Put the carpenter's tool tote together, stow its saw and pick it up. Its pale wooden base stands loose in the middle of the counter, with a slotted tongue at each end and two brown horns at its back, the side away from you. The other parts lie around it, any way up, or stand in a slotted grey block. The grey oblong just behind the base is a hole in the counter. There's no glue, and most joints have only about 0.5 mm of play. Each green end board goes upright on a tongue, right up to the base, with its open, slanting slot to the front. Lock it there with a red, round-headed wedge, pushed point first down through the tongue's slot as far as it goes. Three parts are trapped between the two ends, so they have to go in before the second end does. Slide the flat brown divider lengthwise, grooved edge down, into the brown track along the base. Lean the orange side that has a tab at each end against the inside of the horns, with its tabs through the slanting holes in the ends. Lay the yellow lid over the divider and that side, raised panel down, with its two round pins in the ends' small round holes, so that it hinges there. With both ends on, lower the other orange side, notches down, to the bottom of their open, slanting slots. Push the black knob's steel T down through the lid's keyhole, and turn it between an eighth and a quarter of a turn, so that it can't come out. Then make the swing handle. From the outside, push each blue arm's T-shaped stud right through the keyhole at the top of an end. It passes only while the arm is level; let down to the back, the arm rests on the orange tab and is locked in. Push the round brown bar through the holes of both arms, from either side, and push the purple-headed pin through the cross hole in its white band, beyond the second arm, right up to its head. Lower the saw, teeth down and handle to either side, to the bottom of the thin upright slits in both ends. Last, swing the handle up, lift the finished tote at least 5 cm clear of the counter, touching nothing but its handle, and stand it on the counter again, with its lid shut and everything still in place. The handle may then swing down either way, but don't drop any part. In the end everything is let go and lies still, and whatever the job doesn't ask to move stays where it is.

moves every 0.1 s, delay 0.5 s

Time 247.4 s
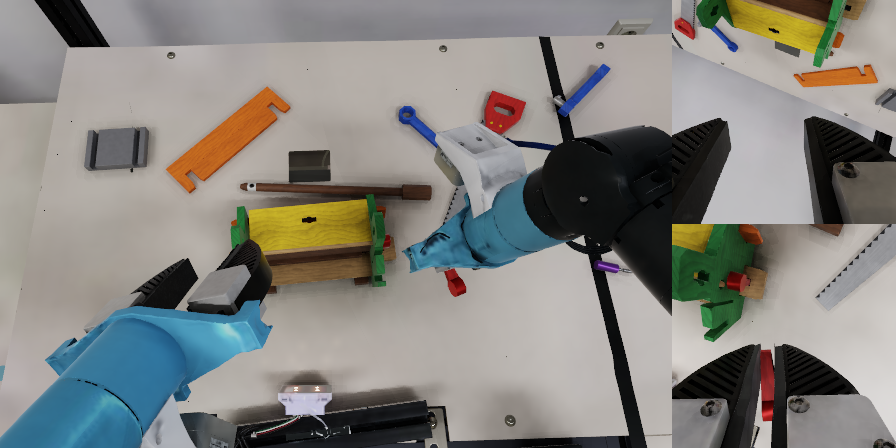C570 R527630286479597510594517531009 L474599277523566571411543489051

R466468503497512518492 L529523501504507490500
R469470504498511517492 L531531501501508495500
R478478504499508512492 L523524500500506498500
R475477505497509514492 L514514501500504499500
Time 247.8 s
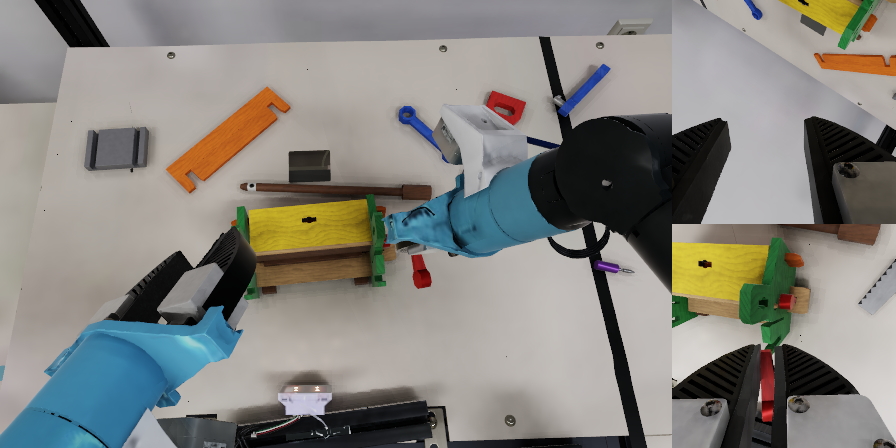C570 R518623287465593511593533515009 L474595278530553580420559491051

R471475507496511516492 L507504501
R474477506497509514492 L504502502
R474480507495510514492 L503502501
R475483508495510514492 L503502501
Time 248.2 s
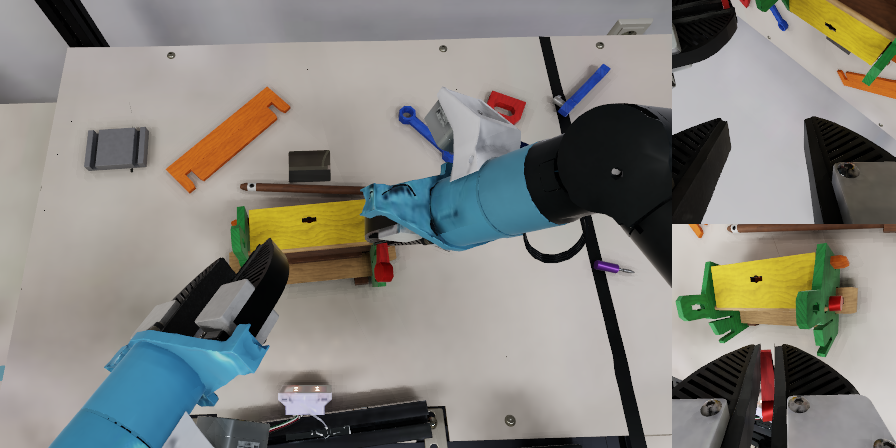C570 R509617287452587511588548501009 L482602277540546579426567498051

R476484508494510514492 L503502501
R479489508495509511492 L502501501
R484494507495508509492
R487498506496506507492
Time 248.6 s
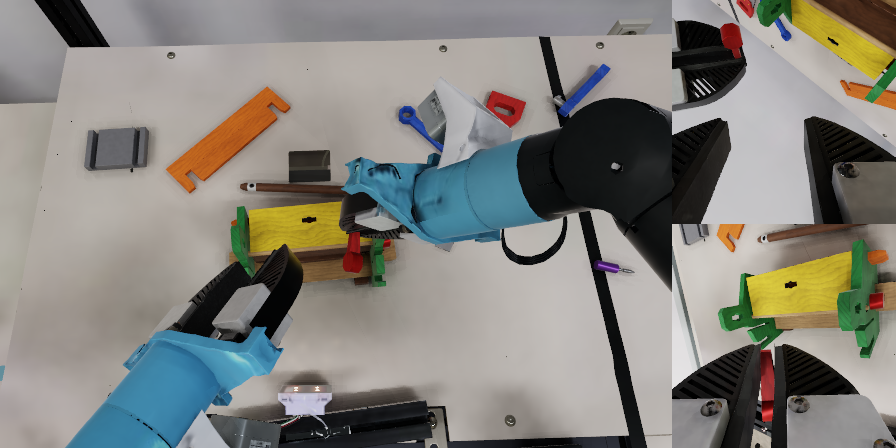C570 R502613288443581513581558490009 L484604277542546578427568499051

R489499505496506506492
R490500504496505505492
R490500503496505505492
R490500503496505505492
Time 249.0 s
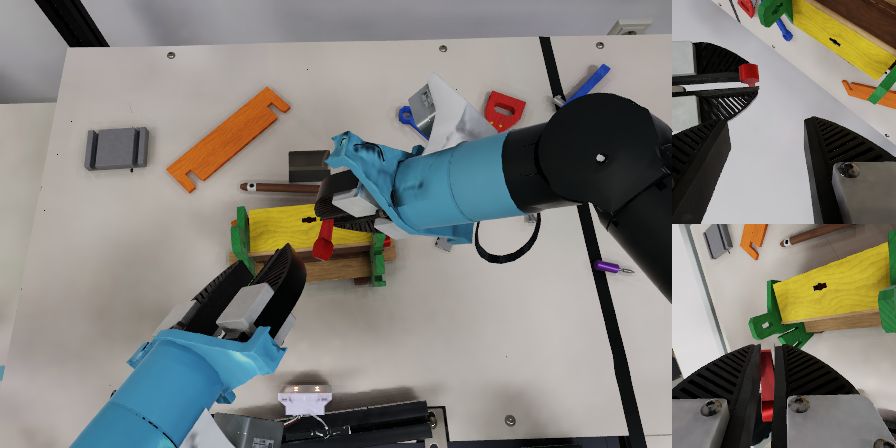C570 R496611291436575515572566478009 L484604278542546578427568500051

R492498502497504505492
R495497501498502504492
R496495500499501503492
R497495499
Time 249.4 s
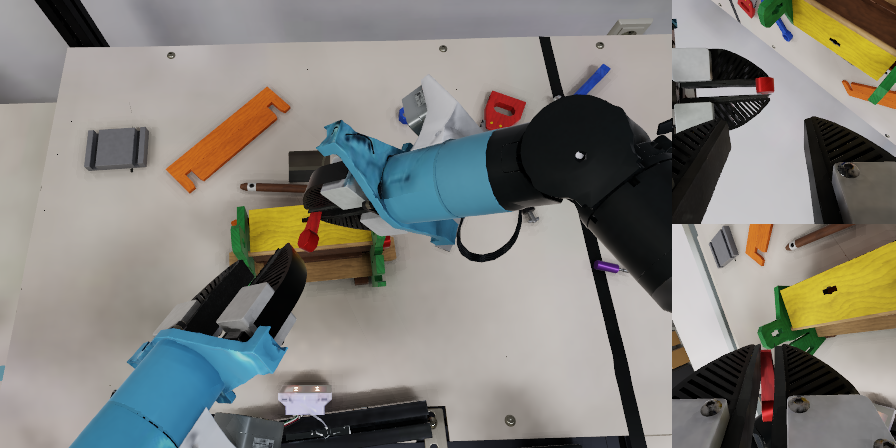C570 R493612293434573516568568472009 L484604278542546578427568500051

R498495499
R498495499
R498495500
R499496499
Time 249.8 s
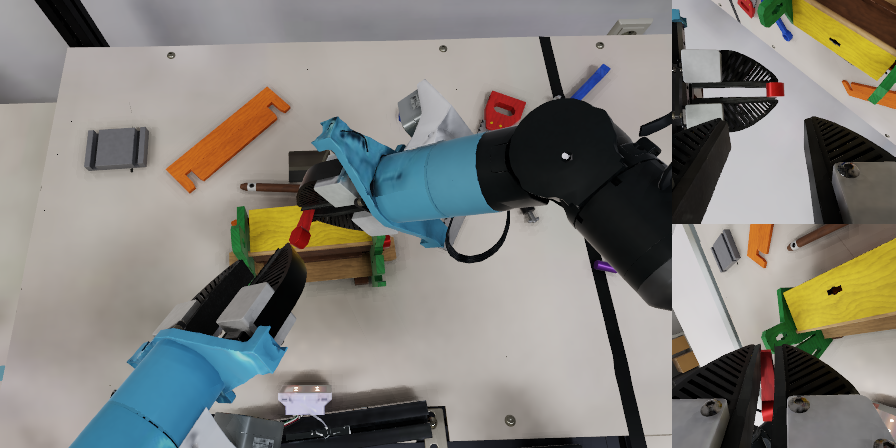C570 R491614294433572516565568467009 L484604278542546578427568500051

R500497500
R500498500
R500498499
R500498499
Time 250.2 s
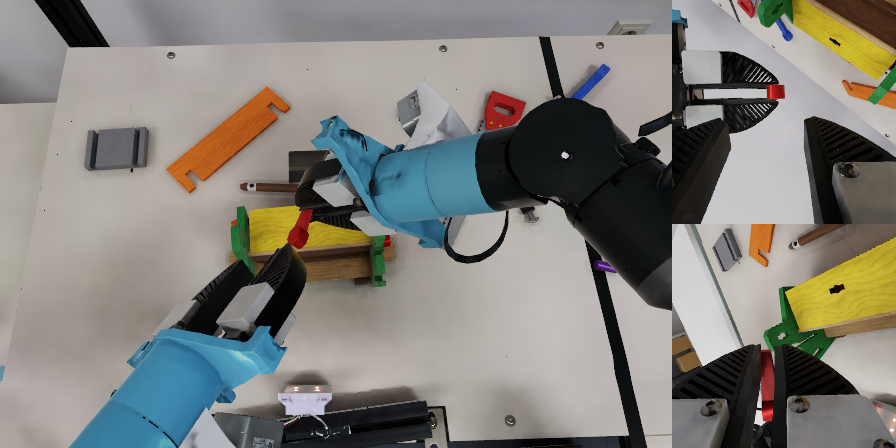C570 R491613294432571516564569467009 L484604278542546578427568500051

hold
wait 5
L503506506502501501486
L506510512502502501486
L506511512502502500491
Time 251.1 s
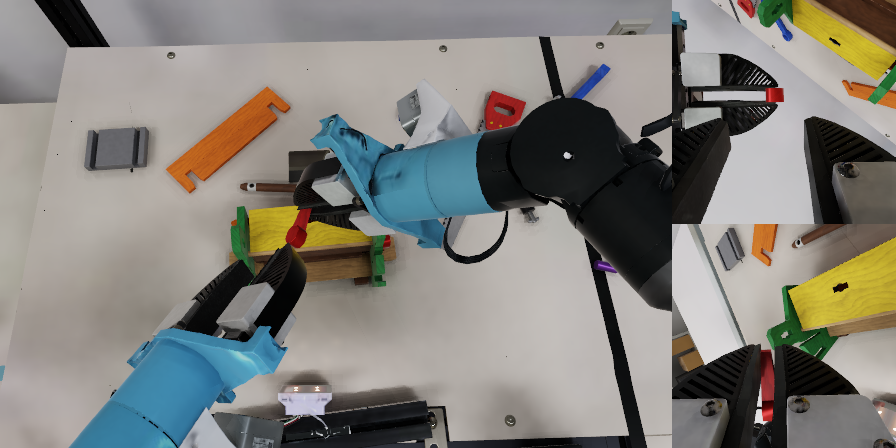C570 R490613293431571516564569467009 L484604278542546578426568500051

L507509511
L507507510
L506505510
L505504509
L505504508
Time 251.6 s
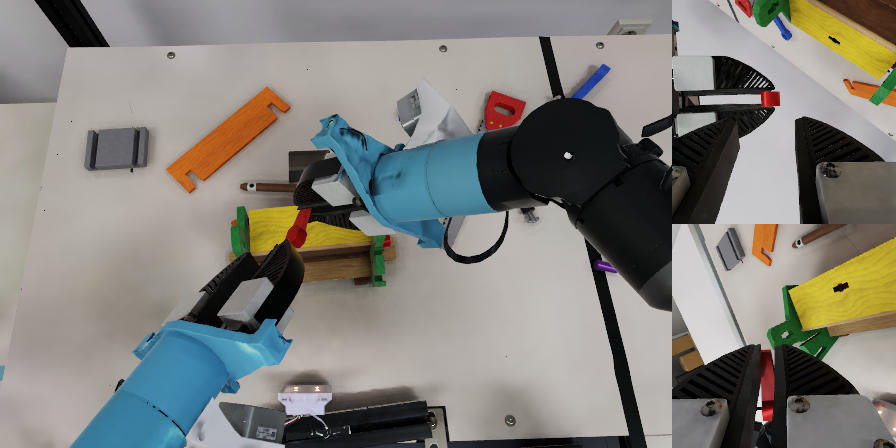C570 R490612293431571516564570467009 L485606280542545579425566502038

L505503507
L505502507
L504501506
L503499504
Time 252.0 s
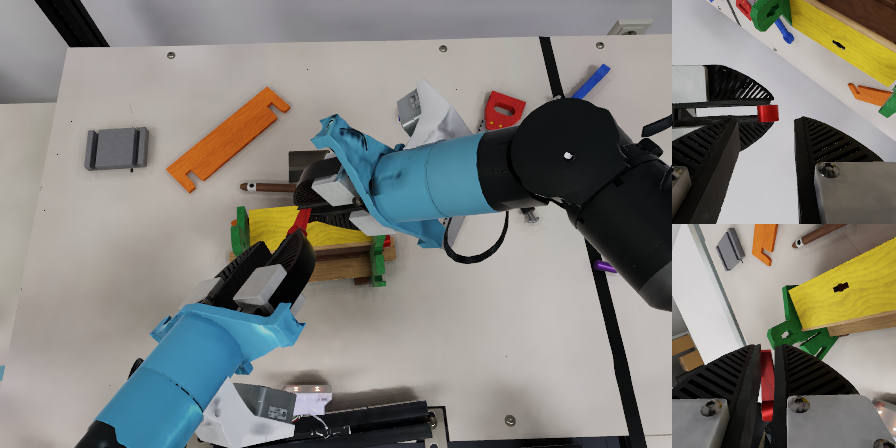C570 R490612293431571516564570467009 L487609283543545578425566504037

L502497502
L502497501
L502497501
L501497501500499498464
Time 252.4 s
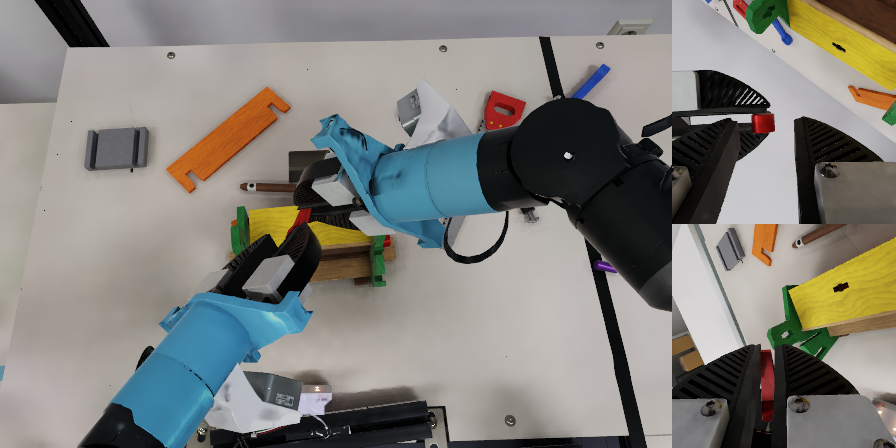C570 R490612293431571516564570467009 L488611286543545578425566503037

L501497501500499498464
L501497501500500499478
L499499501500499499485
L499499501500499500485
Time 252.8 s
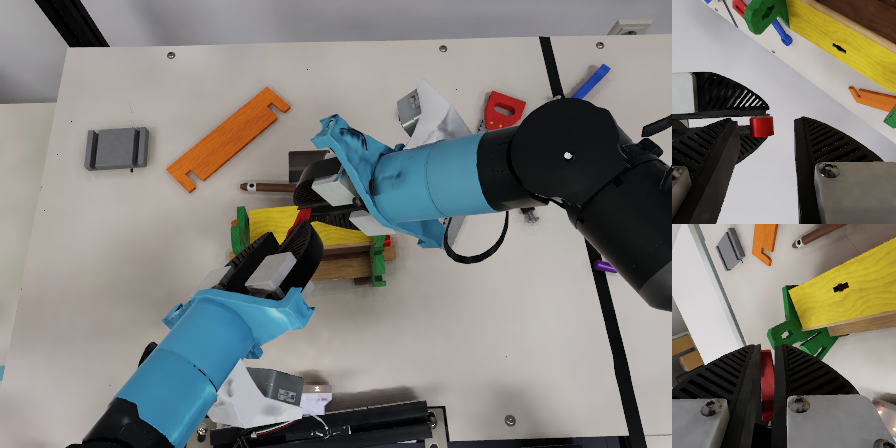C570 R490612293431571516564570467009 L489611286543545578425566504037

L499499501500499500485
hold
hold
hold
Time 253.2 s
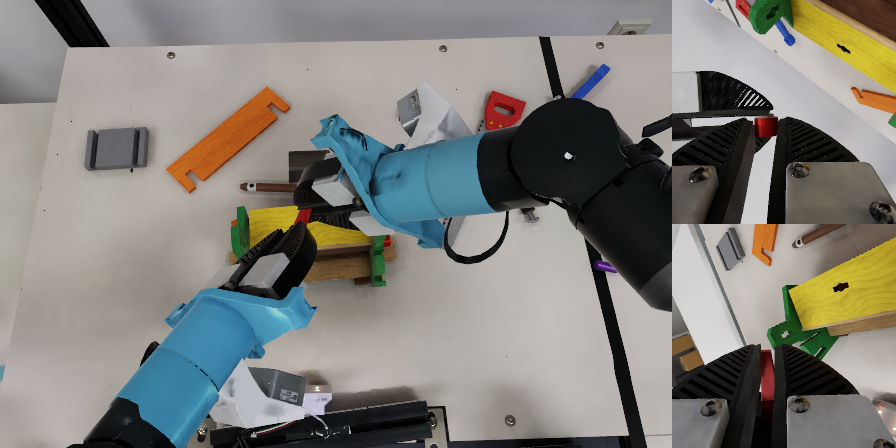C570 R490612293431571516564570467009 L489610286544545578426567504016

hold
R500500500500500500515
R500500500500500500515
R500500500500500500512
L499502499
L499502499
L500502499
L499502499
L500502499
hold
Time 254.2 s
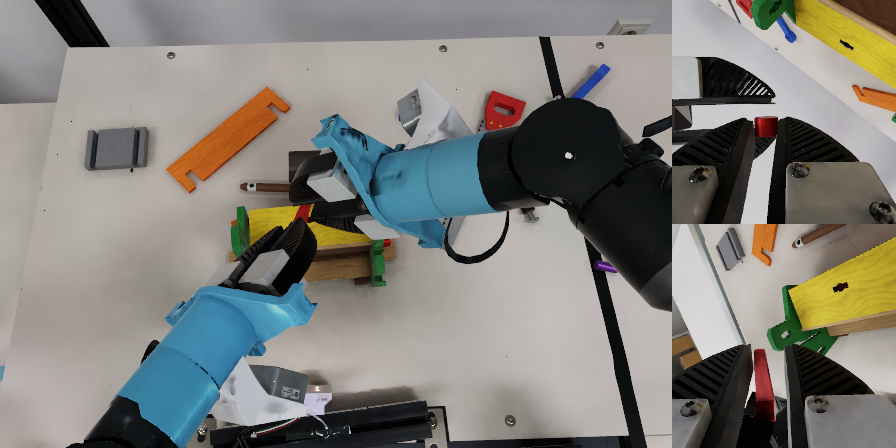C570 R491612293431571516564569467023 L489609287544544579426567503016

R509491498
R518483496
R521480495
R520481496
R526487492504500495500 L489500507498494499490
R535491489508499490500 L478499514496488499490
R534495489508499489500 L476498516495487499490
R536505488509499485538 L472499517493484499490
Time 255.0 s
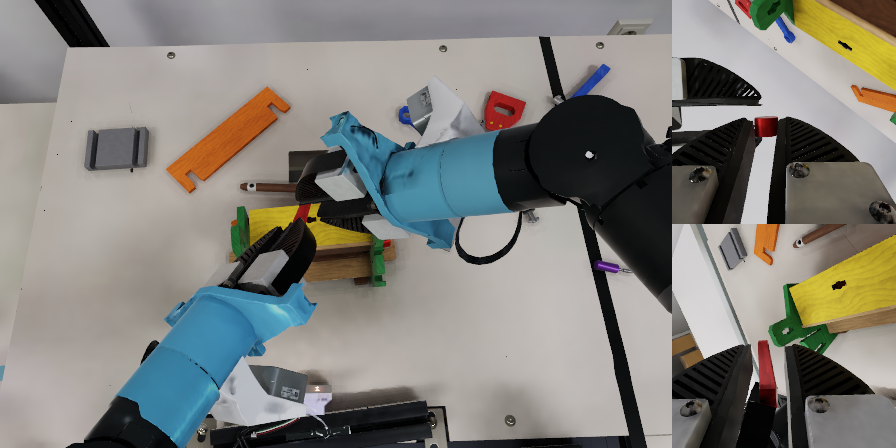C570 R493610292431570516563570467023 L489610287543544578426567503016

R539512487510498482538 L469503517491482499490
R543515487512498480525 L465508515488480499490
R545514488513498479506 L464513512487480499490
R546512490513498479500 L466516507485481499490
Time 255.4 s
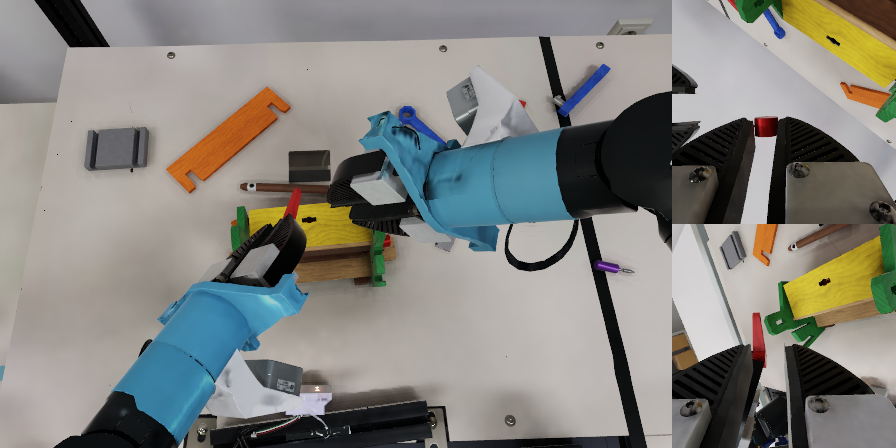C570 R501604289434573519567569472023 L485611289538547580426567496016

R547511492514498478500 L468518504484482499490
R548509493514499478500 L472518501484483498490
R549507493514499478500 L474519498483484498490
R535504496510500485500 L484513498488489498490
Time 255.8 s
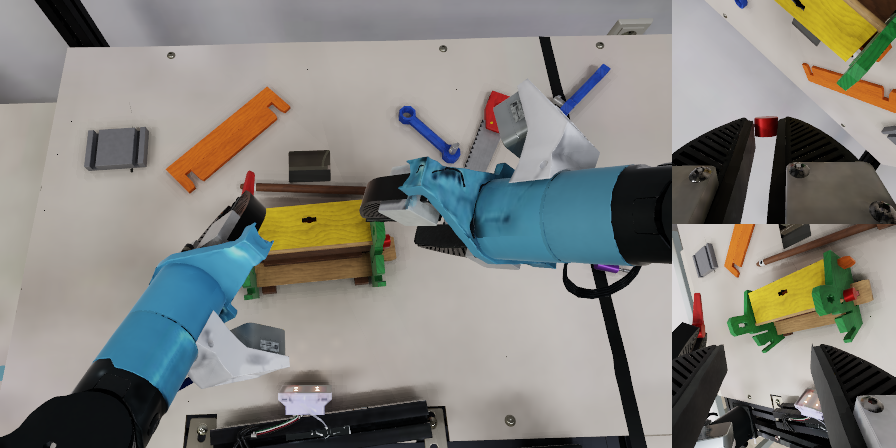C570 R513605285447580528579558482060 L474613294522555581429566474016

R520503499505500491500 L486513495488490497490
R508503501501500496500 L486514494486489496490
R503503501 L487517491483487495490
R502503501 L487518489481487494490
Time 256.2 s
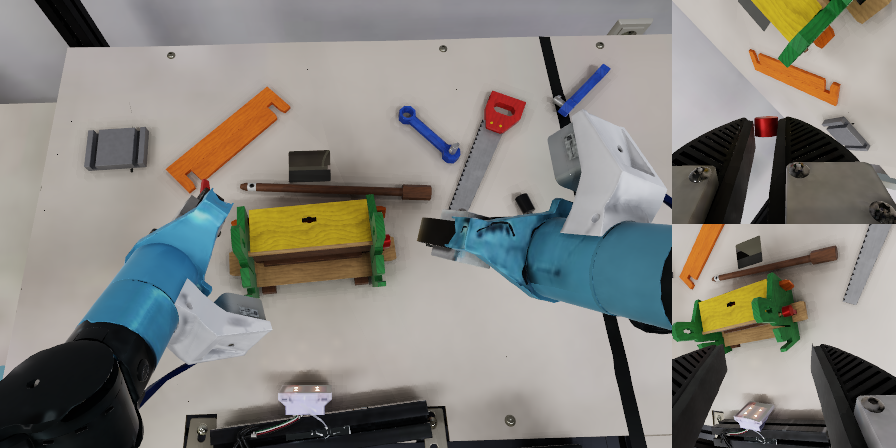C570 R528607282465585540591542491060 L462619296505568573438559449016

R502503501 L492518487481487492490
R502503501 L495517486481488491490
R502503501 L501514486482489489490
R501503501 L504513487482489488490
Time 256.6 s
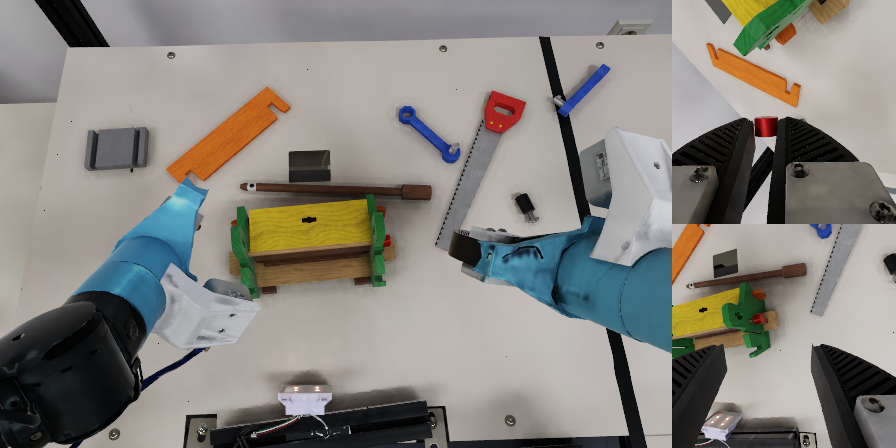C570 R534608281473585545594534494060 L456624294498579562448552432016

R501502501 L508510489483490486490
L511509490484490485490
L515506492485491483490
L517504494485491482490
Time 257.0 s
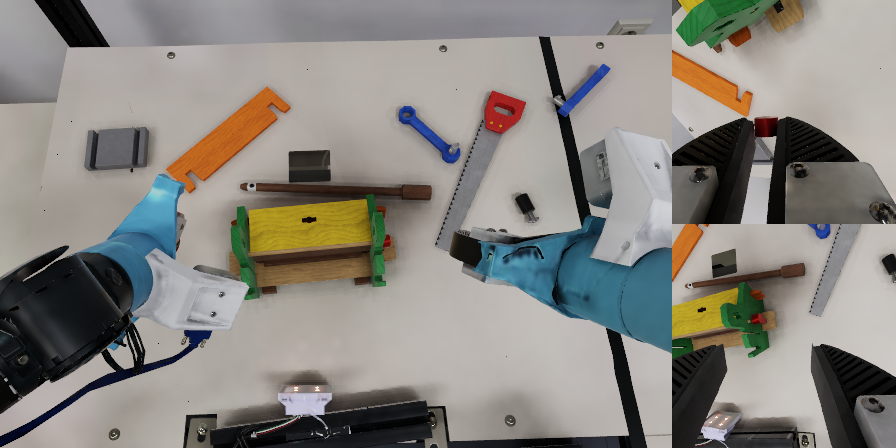C570 R535608281473585545594533494060 L451631289495590542463538415016

L520502498486491481490
L522500501488491481490
L523499506489491480490
L522498509491491480490
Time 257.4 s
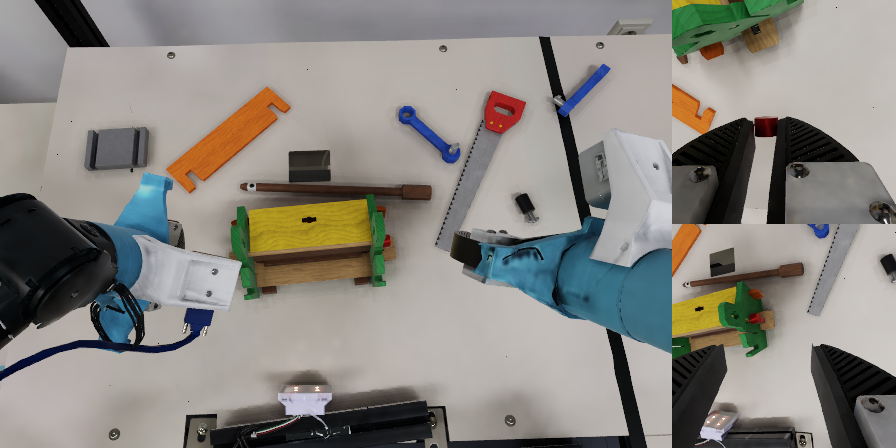C570 R535608281474585545594532494060 L452635285504597524480524405016

L517497509494493485490
L514499509497495489490
L511501510498496491490
L510502510499496492490
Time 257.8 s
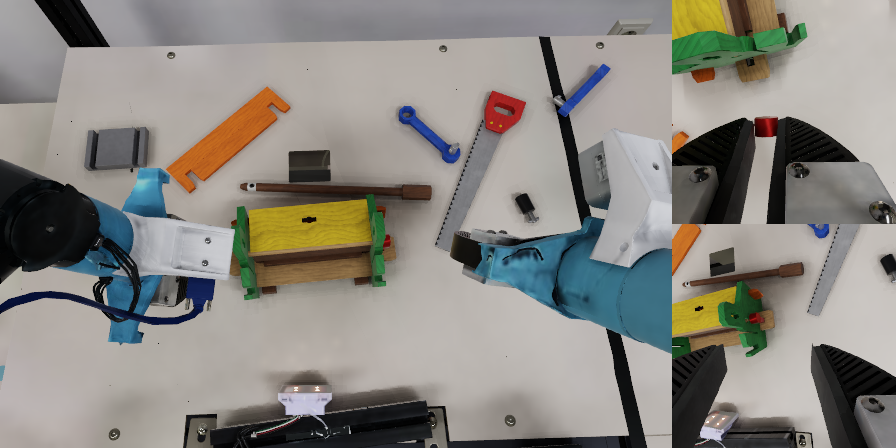C570 R535608281474585545594532494060 L457637284521597510495511401016

L509502511499496493490
L509502512499495493490
L509503512499495493490
L508501512500496494490
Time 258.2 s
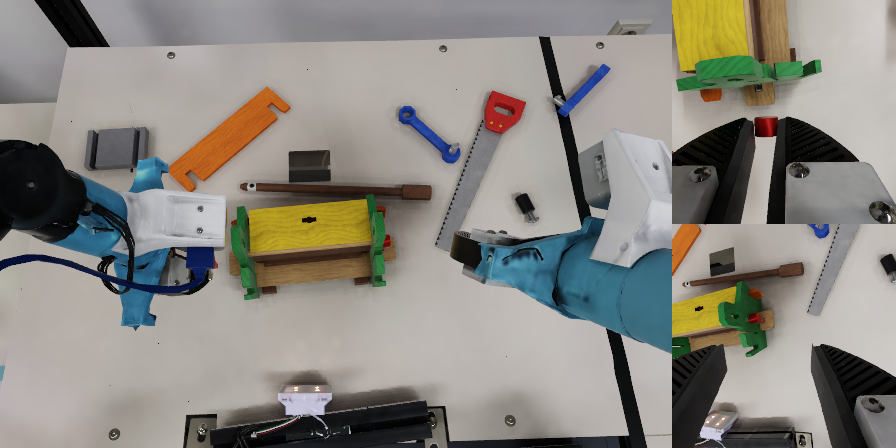C570 R535608281474585545594532494060 L461637286534594504504503400016

L506499510502497496490
L504498508502498497490
L504498507503499498490
L503498506
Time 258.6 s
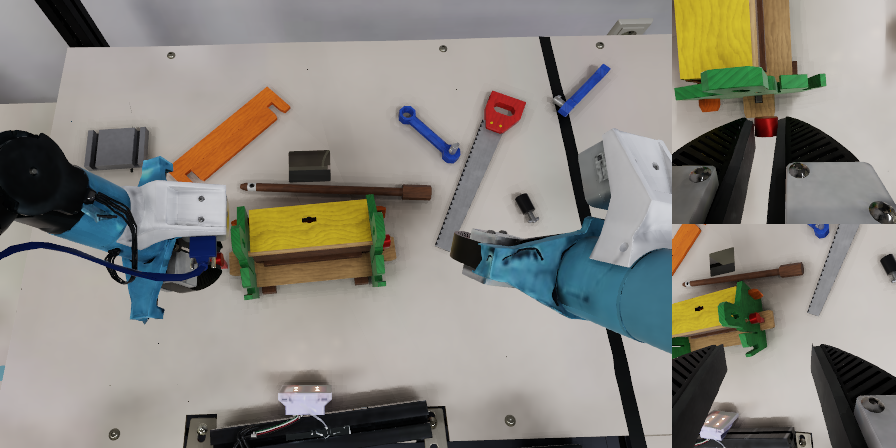C570 R535608281474585545594532494060 L463639287540592502508498400016

L503498506
L502498505
L502499503
L501499502
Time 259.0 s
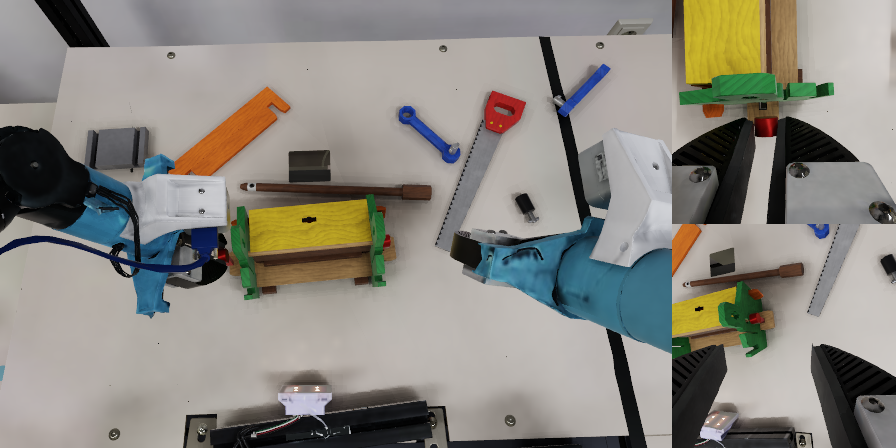C570 R535608281474585545594532494060 L464639288543590502511497401016

hold
hold
hold
L502502501
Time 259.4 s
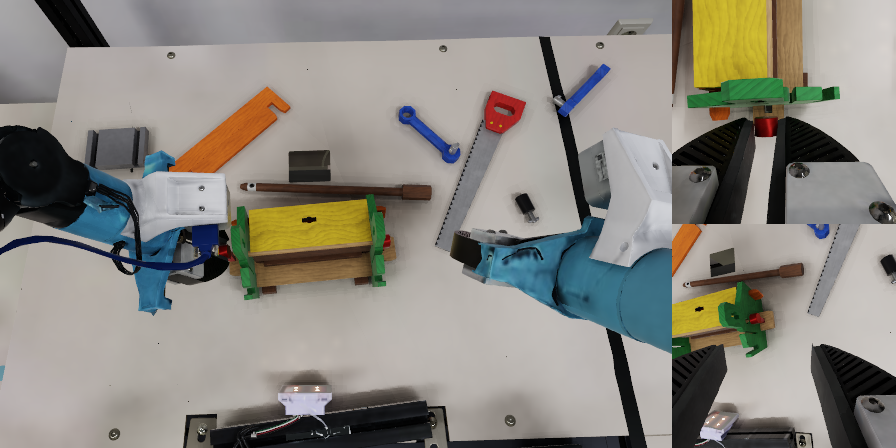C570 R535608281474585545594532494060 L465639289544590504511499401016

L503505502
L504506502
L504507502
L505507501
L505507499
L504505498
L502504497
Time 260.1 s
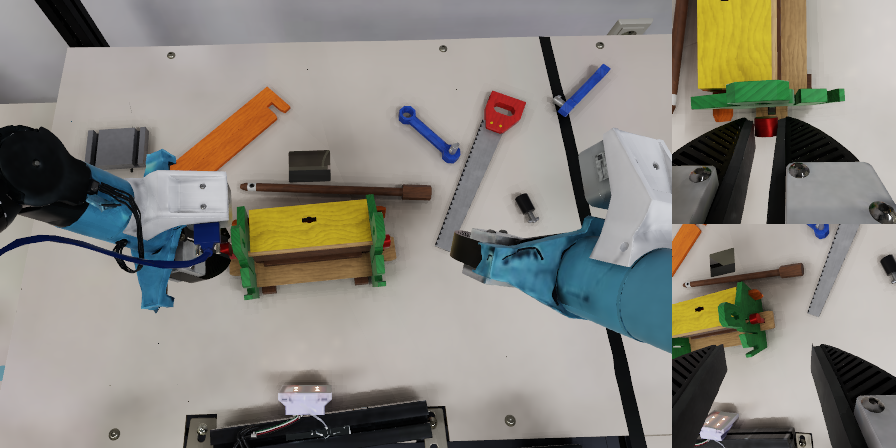C570 R535608281474585545594532494060 L465640290544590505512499401016

L502503497
L501503496
L501503496
L501502496
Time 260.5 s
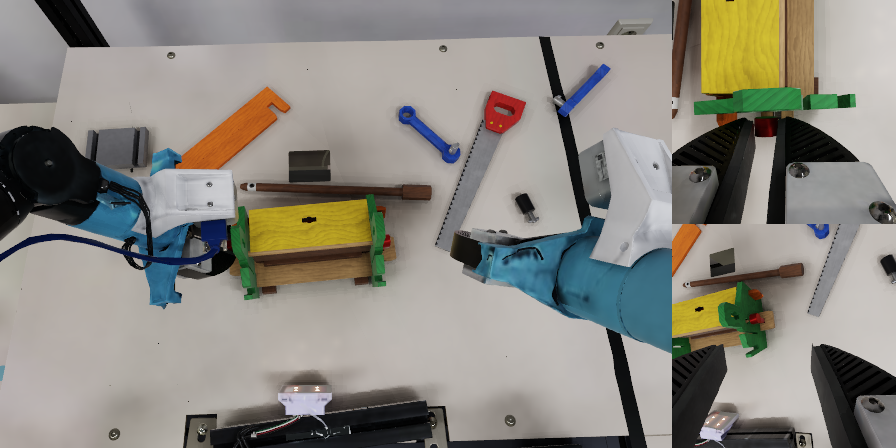C570 R535608281474585545594532494060 L466641291544590505512500401016

L501502496
L500501498
hold
hold
hold
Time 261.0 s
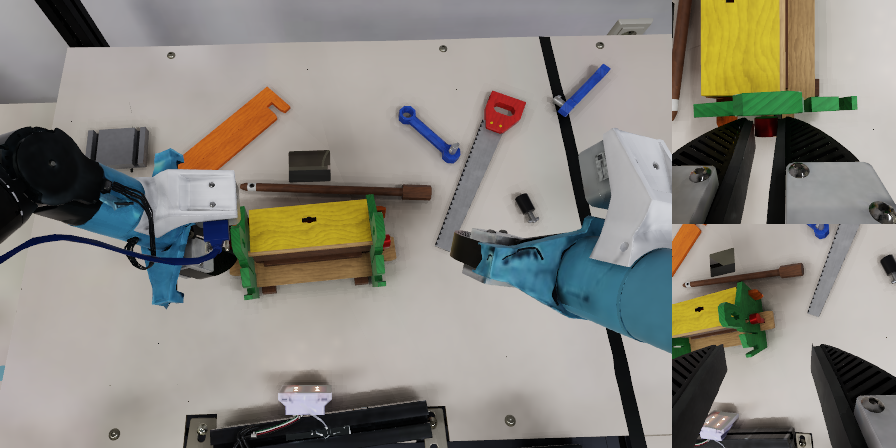C570 R535608281474585545594532494060 L467642291544590505512500401016

L500500499
L501500499
hold
L501500498
L501502499
L501503499
L501504500
L501506500
L501507500
L501509500
L500512499
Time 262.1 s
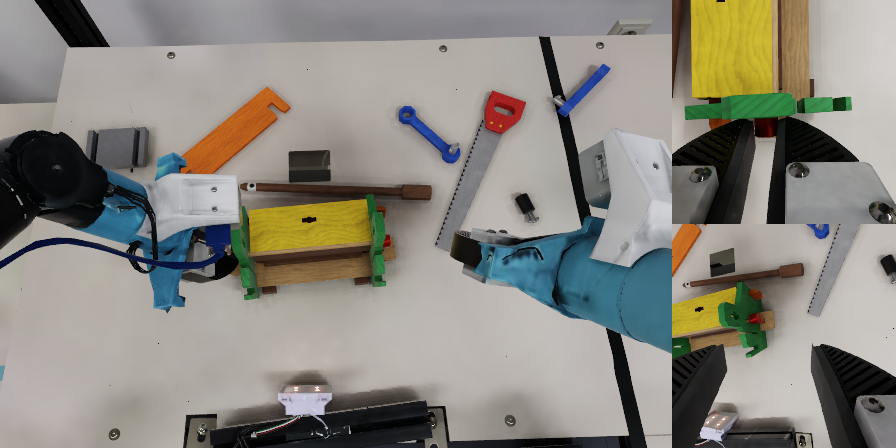C570 R535608281474585545594532494060 L467642290544590504511499401016

L500515499
L500518499
L500521499
L500524499498499502490
L500526498497499502490
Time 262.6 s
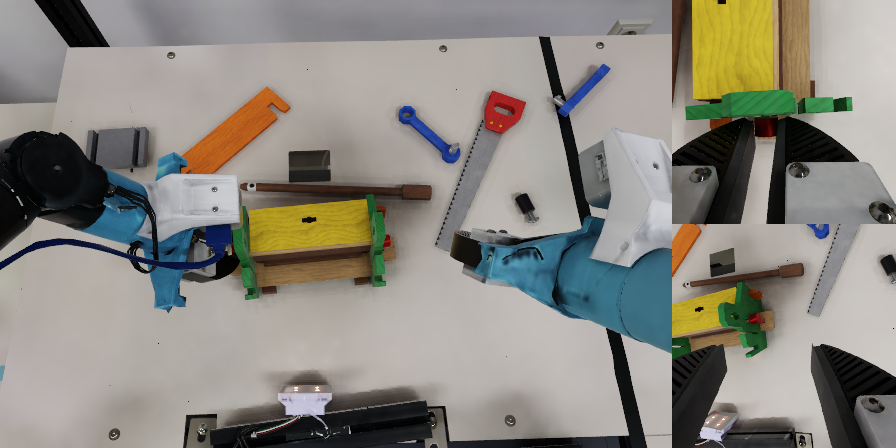C570 R535608281474585545594532494060 L467642291545589505511500401016

L500500500500500500490
L500500500
L499503499
L499503499
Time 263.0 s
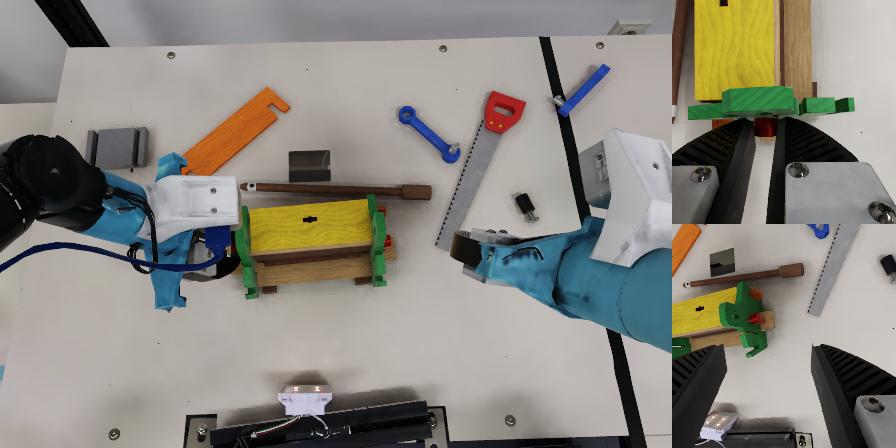C570 R535608281474585545594532494060 L468642291546589506511501401016

L500502498
L500500498
L499500497497500503490
L498499496494500505490
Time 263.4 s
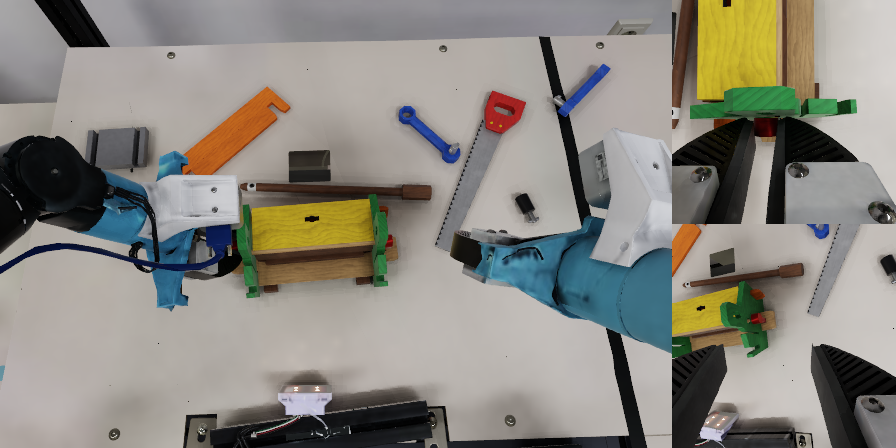C570 R535608281474585545594532494060 L468642292547588507511502401016

L498499496495500504490
L498499497496500503490
L498499498
L498499499
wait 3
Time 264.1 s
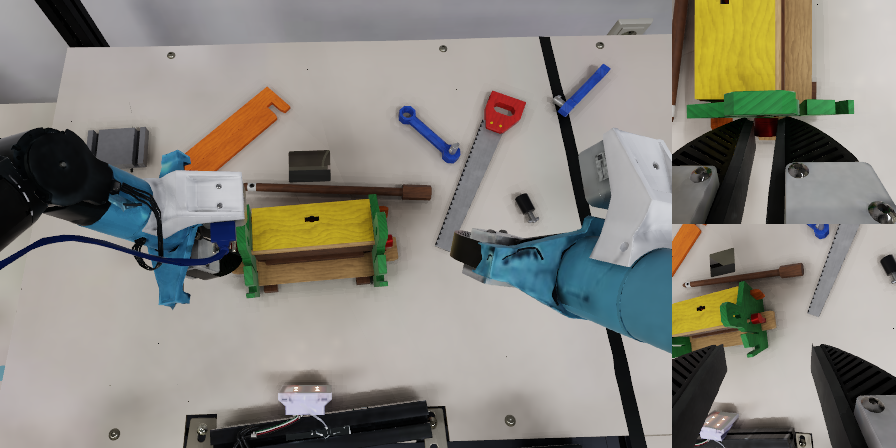C570 R535608281474585545594532494060 L468642291544590504512499401016

hold
hold
hold
hold
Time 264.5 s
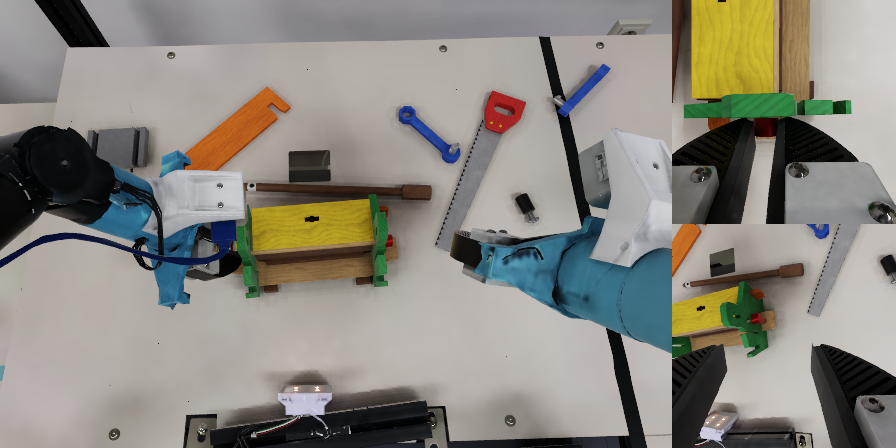C570 R535608281474585545594532494060 L468642291544590503512498401016

L501504500
L501507500
L501510500
L501513500501501499490
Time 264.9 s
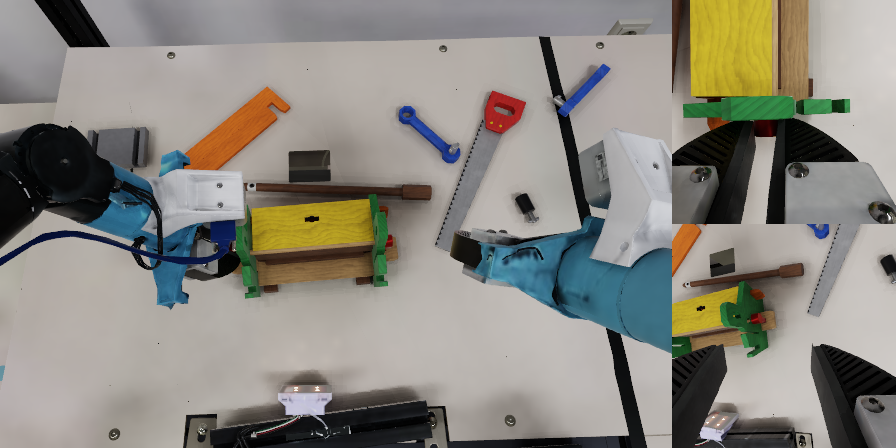C570 R535608281474585545594532494060 L468642291543590503511498401016

L501517499
L500520499
L500519499
L501522500
L501525499
L500526499
L500500500500500500490
L500500500
